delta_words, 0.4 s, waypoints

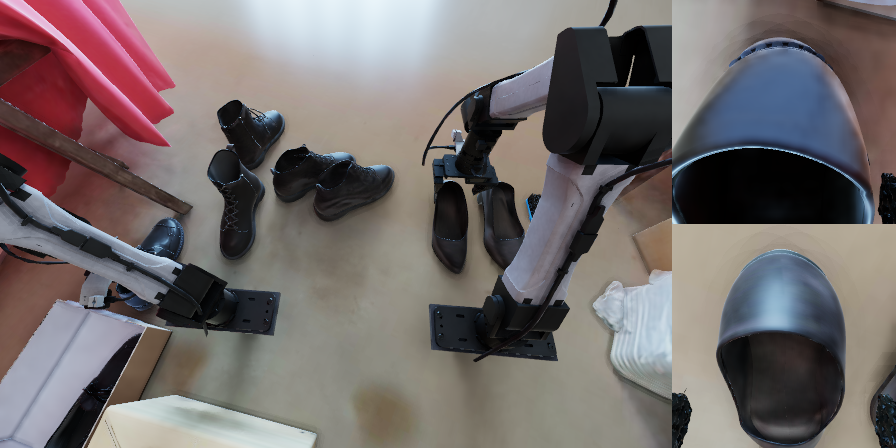R 277 614 401, 0 100 -6, 100 0 -10, 93. L -517 657 190, -1 99 -13, -100 -1 5, 93. Camera 719, -4 89 45, 100 4 0

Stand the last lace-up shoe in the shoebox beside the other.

R up 32 away 4 tipaway 1 open 1 L right 4 down 17 near 5 cw 1 open 1
